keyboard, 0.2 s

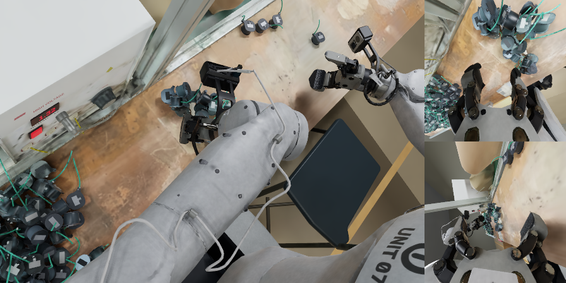R 563 645 368, -88 38 29, 37 93 -7, 120. L 254 652 170, -3 98 22, 100 4 -6, 59. Camera 764, 39 90 21, 92 -40 0

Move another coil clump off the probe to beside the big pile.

L> d8 f1 w12 x2
